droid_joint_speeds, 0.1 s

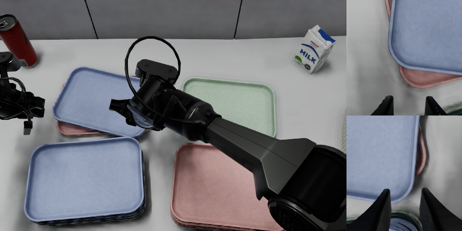R joints 48 125 -102 -14 50 66, 371 56 102, 39 16 -91, -15 -96 -24, 23. L joints 14 102 -65 -25 47 30, 384 293 108, 27 -28 -92, -14 -96 25, 23. Camera 16 -11 724, 50 1 -87, -1 -100 -1

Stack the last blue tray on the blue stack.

[-0.09, 0.30, -0.49, -0.08, 0.19, 0.10, 0.76, -0.02, 0.49, -0.70, -0.04, 0.21, 0.11, 0.76]
